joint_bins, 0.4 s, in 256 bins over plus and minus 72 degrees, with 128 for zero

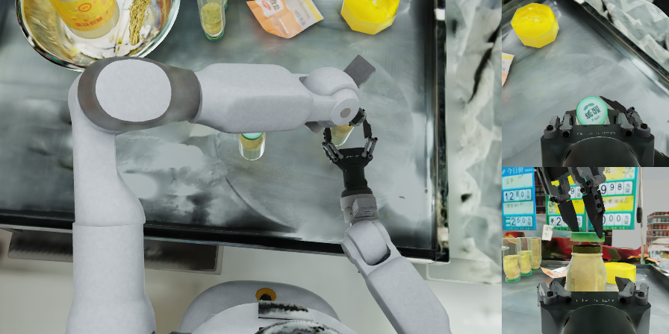R joints -73 62 -6 93 18 17 23, 532 -135 108, 98 18 -1, 18 -98 0, 80. L joints 142 82 -86 -86 -143 29 -31, 525 -130 183, 32 -27 -91, -64 -77 0, 50. Camera 93 45 1263, 25 2 -97, 9 -100 0

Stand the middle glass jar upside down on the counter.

128 129 128 128 127 128 129 51 129 128 128 128 129 127 128 24
